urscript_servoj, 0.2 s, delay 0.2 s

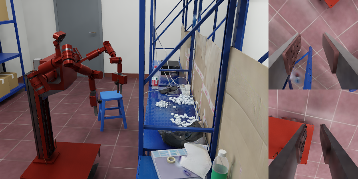R joints 27 76 -36 -95 113 59 57, 396 -252 36, 7 2 -100, 18 -98 -1, 19. L joints -27 71 36 -92 -120 64 74, 487 267 14, -3 -4 -100, -76 65 -1, 31. Torso joints 586. Base. Camera 822 -1808 804, -9 94 -34, 100 9 0
servoj([0.4626, 1.3296, -0.6303, -1.6612, 1.9704, 1.0294, 1.0004]) # right
rq_move(203) # right
servoj([-0.4690, 1.2306, 0.6359, -1.6009, -2.0955, 1.1168, 1.2905]) # left
rq_move(171) # left
set_torso([0.586])
set_base([0.000, 0.000, 0.0000])

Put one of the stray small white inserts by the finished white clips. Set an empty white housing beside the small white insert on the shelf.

servoj([0.4160, 1.5989, -0.4861, -1.3441, 2.1156, 1.2172, 0.9109]) # right
rq_move(207) # right
servoj([-0.4184, 1.5234, 0.4547, -1.2897, -2.1195, 1.3116, 1.9167]) # left
rq_move(174) # left
set_base([0.000, 0.000, 0.0011])
